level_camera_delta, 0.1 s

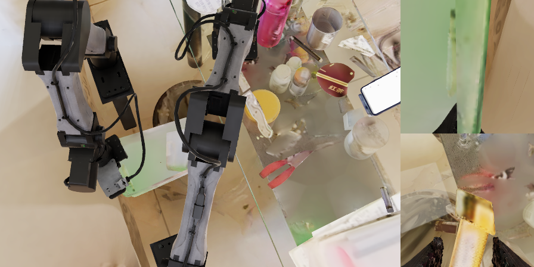R 78 1083 582, 0 96 27, 100 -1 2, 40. L -209 1181 324, 19 98 -1, -87 16 -47, 2. Camera 1247, 0 94 33, 100 0 0

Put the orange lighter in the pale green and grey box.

R500499500500501500460 L500500500500500500498
